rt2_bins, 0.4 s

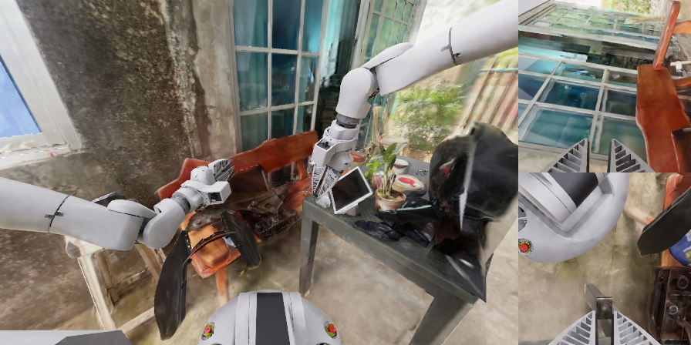R 300 -168 200, 17 13 -98, 72 66 21, 12. L 382 136 271, 92 -38 5, -1 -14 -99, 17. Base. Camera -240 23 548, 89 1 -45, 0 -100 -2

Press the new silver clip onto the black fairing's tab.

0 128 146 129 130 128 130 241 108 98 118 149 123 110 220 128 128 128
